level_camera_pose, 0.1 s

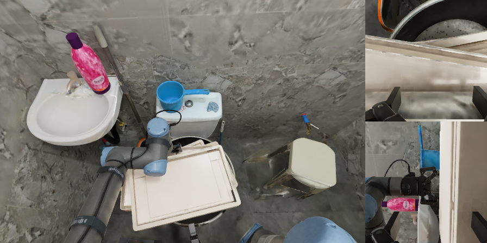R 0 829 13, -22 0 98, -1 100 0, 87. L -109 897 304, 0 100 0, 97 0 22, 88. Camera 1649, -3 87 48, 100 4 0
R500707253478500598499600500087 L473724326500600500597500522088

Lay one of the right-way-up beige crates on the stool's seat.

R500711253478499598499600500087 L473720326
